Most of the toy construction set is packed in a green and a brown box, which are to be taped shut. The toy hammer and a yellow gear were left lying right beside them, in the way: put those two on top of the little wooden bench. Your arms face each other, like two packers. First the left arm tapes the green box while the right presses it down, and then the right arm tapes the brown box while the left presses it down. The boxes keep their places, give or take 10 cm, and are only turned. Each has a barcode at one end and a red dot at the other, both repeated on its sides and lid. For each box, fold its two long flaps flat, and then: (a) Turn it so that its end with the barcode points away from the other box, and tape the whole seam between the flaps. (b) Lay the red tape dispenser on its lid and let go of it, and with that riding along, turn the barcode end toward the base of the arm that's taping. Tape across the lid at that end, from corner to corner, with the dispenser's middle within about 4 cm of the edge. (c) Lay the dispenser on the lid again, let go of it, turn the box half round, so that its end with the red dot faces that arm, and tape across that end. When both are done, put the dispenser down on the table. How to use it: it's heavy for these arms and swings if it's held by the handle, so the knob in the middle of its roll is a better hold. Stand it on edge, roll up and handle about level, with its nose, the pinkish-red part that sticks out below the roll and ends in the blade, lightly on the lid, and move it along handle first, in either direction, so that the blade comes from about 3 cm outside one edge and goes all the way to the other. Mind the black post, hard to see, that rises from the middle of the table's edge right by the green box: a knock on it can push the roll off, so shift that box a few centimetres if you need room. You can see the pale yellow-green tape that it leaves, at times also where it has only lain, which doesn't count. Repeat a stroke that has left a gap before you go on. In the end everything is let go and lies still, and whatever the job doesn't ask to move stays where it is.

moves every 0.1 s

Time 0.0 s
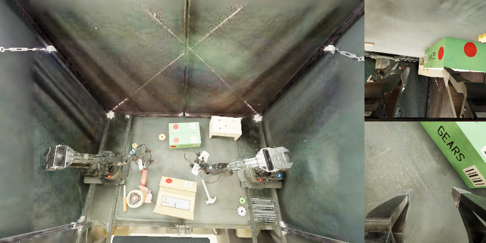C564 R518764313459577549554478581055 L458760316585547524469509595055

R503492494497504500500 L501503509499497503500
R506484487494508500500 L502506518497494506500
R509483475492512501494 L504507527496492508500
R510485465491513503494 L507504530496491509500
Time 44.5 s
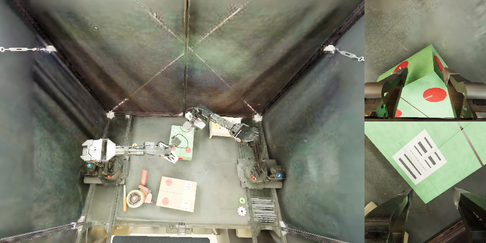C564 R520767367485597483425500567055 L481767318515597517425500566055

R503478498498505502500 L497478495
R500472498499508504500 L496471493500500499500
R499476498499513507491 L492470483499497499500
R501483498498517508491 L486474476499495499500
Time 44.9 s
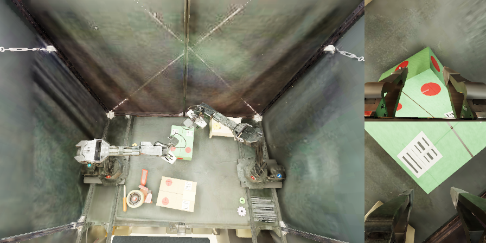C564 R521761367481597483431499572051 L477760316513598516423500564055

R501490498499513507495 L489483479499496500500
R501493497498513507489 L484493477499496501500
R500493496498515507489 L478500474498495502500
R501493496498513506493 L481501476499496501500
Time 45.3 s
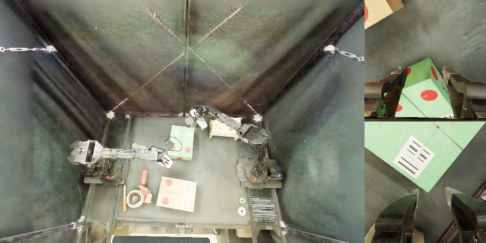C564 R521759367469594487447494584036 L471755306512598514418502558055

R501494497498514507488 L479502474499496502494
R501494497497516508489 L477504472498494502494
R501494497498514507494 L479504476498496502500
R502494497498514507488 L479504475498496502500
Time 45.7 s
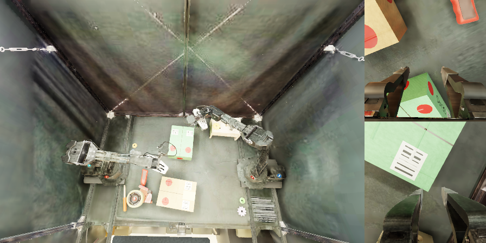C564 R522758368460591492462491592023 L464756297510599512414503552050

R501494496498515507489 L477505473498494502500
R502496497497513506494 L479504476499495502500
R502496498497514507491 L479505474499496502493
R503496497497516508492 L476505473498495503493
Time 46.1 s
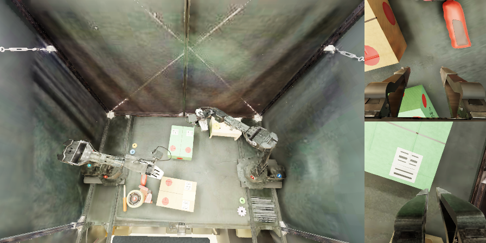C564 R522757368454589497476491597010 L458756289508599510411503545048

R502496498498514506500 L479505476499496502500
R503497498498514507495 L478505475499496503500
R503498497497516507495 L476506473498495503500
R503499497498514506500 L479506476499496503500
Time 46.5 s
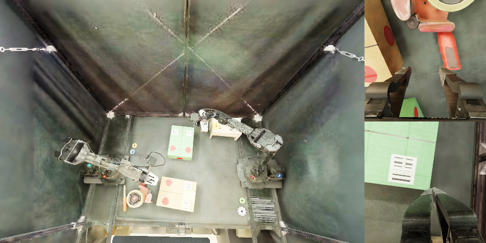C564 R523756368446584506496490599000 L449757278506600506407503537044

R503500498498514507500 L478506476499495503500
R503500497497515508500 L476506473499494503500
R503500497497514506500 L478506477499496502500
R503500498498514506500 L477507476499497503500
